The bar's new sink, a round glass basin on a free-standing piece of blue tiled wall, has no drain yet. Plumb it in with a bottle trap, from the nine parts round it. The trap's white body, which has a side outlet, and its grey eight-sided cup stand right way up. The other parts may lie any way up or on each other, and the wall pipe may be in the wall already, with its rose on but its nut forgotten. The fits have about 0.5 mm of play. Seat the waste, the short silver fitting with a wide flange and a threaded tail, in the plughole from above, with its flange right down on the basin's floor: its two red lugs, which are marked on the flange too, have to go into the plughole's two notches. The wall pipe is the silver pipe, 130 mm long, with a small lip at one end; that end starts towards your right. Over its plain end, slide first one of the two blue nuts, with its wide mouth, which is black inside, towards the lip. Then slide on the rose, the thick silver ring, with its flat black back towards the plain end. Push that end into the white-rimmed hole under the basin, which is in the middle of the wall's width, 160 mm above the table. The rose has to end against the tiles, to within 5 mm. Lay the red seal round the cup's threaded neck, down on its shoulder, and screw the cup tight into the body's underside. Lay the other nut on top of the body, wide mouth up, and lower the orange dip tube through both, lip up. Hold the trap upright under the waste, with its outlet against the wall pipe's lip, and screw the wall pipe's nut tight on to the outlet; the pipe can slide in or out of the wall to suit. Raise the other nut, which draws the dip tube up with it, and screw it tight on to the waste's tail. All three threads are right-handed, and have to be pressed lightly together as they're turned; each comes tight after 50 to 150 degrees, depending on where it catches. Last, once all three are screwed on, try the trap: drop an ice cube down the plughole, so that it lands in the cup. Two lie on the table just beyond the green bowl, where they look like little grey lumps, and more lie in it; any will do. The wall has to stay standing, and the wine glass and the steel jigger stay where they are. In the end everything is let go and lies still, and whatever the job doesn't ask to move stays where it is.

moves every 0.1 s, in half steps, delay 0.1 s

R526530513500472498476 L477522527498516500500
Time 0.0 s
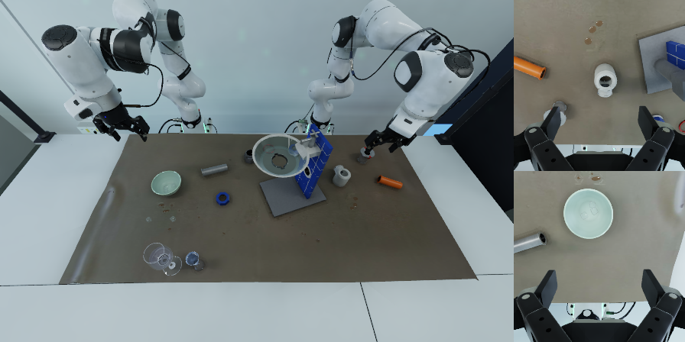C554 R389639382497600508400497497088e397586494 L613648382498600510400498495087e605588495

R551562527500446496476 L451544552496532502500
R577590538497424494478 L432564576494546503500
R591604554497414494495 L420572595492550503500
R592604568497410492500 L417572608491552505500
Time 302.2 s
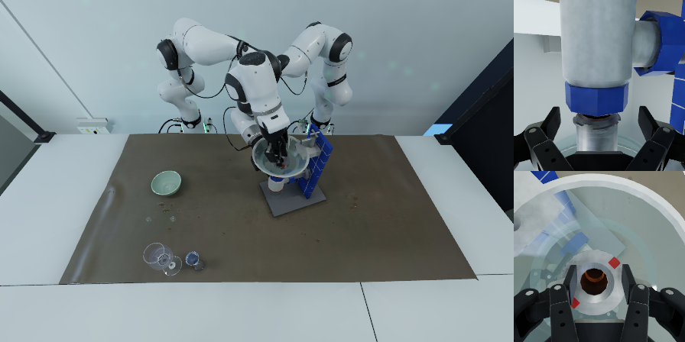C554 R523648369532593483457498410050e426600474 L523664369552514416585500553088e571597490

R489558513506500503500
R489558513506500503500
R489558513506500503500
R489558513506500503500 L502498502500500500460
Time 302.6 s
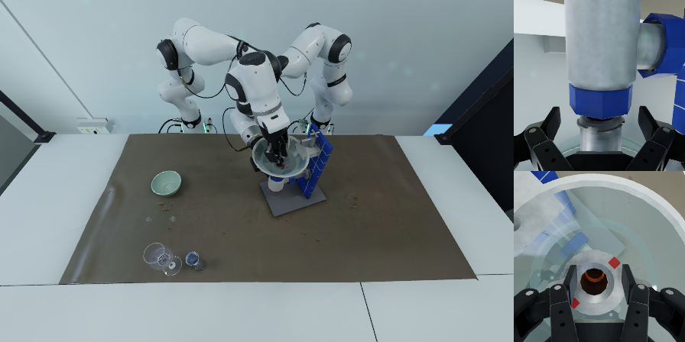C554 R523648369532593483457498410050e426600474 L522665368552514416585500553088e570597490

R489558513506500503500 L504496502500500500460
R489558513506500503500 L504496502500500500460
R489558513506500503500 L504496502500500500460
R489558513506500503500 L504498502500500500460
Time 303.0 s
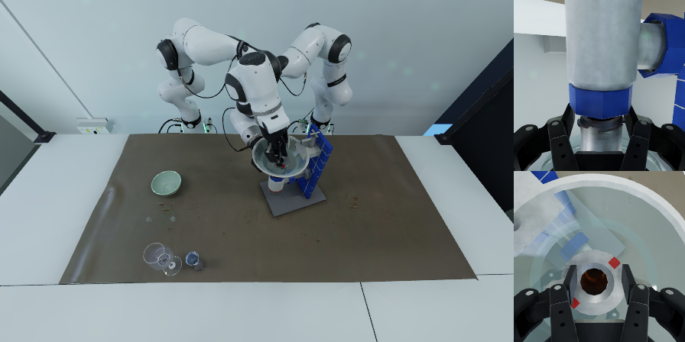C554 R523648369532593483457498410050e426600474 L522665368552514416585500553055e570597490

R489560513506500503500 L502498502500500500460
R489560513506500503500 L502498502500500500460
R489560513506500503500 L502498502500500500460
R489560513506500503500
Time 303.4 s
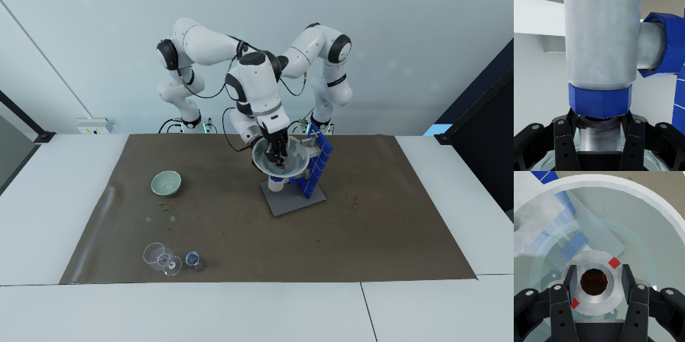C554 R523648369533593483457498410050e426600474 L522665368552514416585500553051e570597490

R489560513506500503500
R489560513506500503500
R489560513506500503500
R489558513506500503500
R489558513506500503500
R489558513506500503500
R489558513506500503500
R489558513506500503500
R489558513506500503500
R489558513506500503500
R489560513506500503500
R489560513506500503500
R489560513506500503500
R489558513506500503500
R489558513506500503500
R489558513506500503500
R489558513506500503500 L502498502500500500537
R489558513506500503500 L502498502500500500537
R489558513506500503500 L502498502500500500537
R490558515506500503500 L500500502500500500531
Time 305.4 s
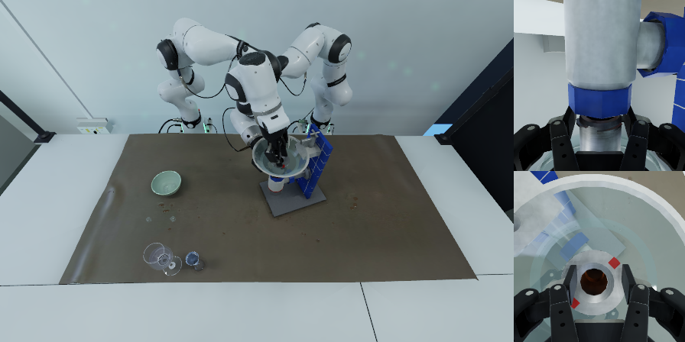C554 R523648369533593483457498410050e426600474 L523664368552514416585501553062e571597490

R490556515506500503500 L498504502500500500520
R490556515506500503500 L496508500500500500508
R490556515506500503500 L494508501
R490556515506500503500 L494508499
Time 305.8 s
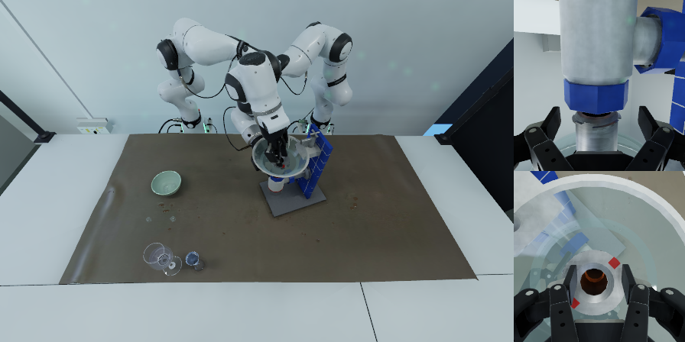C554 R523648369533593483457498410050e426600474 L523664369553514416585501553087e571597490

R490556515506500503500 L494506499
R490556515506500503500 L496506498
R490556515506500503500 L496506496
R490556515506500503500 L498506496
R490556515506500503500 L498506496
R490556515506500503500 L498504496
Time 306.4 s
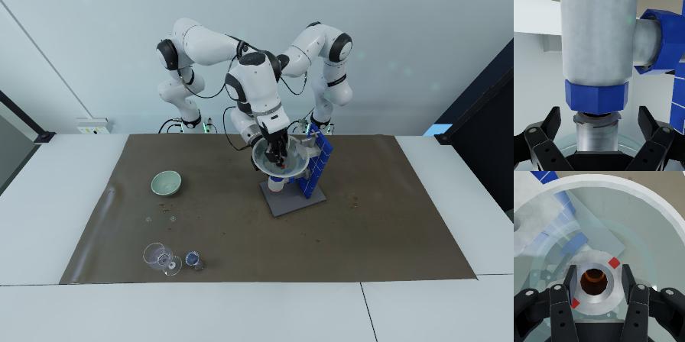C554 R523648369533593483457498410050e426600474 L523664369552514416585501553087e571597490

R490556515506500503500 L498502496
R490556515506500503500 L498500496
R490556515506500503500 L498498496
R490556515506500503500 L498498496
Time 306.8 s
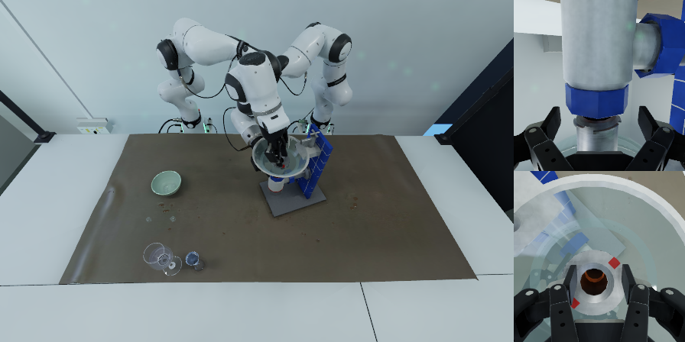C554 R523648369533593483457498410050e426600474 L523665369552514416585501553087e571597490

R490556515506500503500 L498498496
R490556515506500503500 L498498498
R490556515506500503500
R490556515506500503500
R490556515506500503500
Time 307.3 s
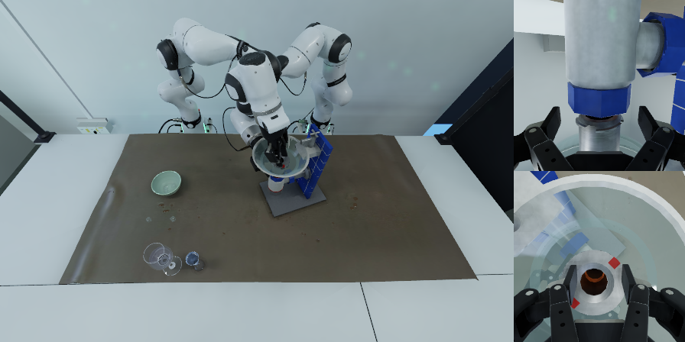C554 R523648369533593483457498410050e426600474 L522665369552514416585501553087e571597490

R490556515506500503500 L500506500500514498500
R490556515506500503500 L498510498500526498500
R490556515506500503500 L498518498500540498500
R490556515506500503500 L507520505502546500500
